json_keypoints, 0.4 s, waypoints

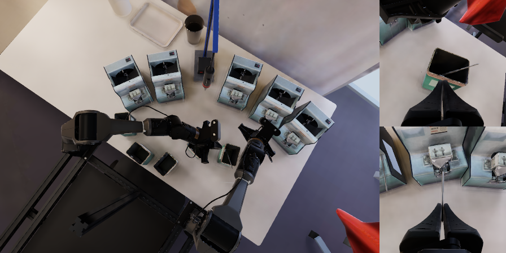R 429 -310 131, 54 -8 -84, -16 -99 -1, 2. L 294 -200 151, 20 -74 -64, -84 -46 27, 0. Camera 171 -138 989, 15 9 -98, 55 -84 1
{"right": {"points": [363.7, -300.2, 231.3, 430.6, -299.3, 131.0, 427.1, -320.9, 130.9]}, "left": {"points": [269.8, -111.2, 227.8, 285.1, -204.9, 153.7, 302.0, -195.7, 148.3]}}

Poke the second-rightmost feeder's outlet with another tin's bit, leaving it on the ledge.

{"right": {"points": [364.0, -301.5, 232.7, 431.4, -301.9, 132.9, 428.3, -321.7, 132.9]}, "left": {"points": [271.2, -110.5, 237.4, 288.4, -205.8, 165.8, 305.3, -196.6, 160.3]}}
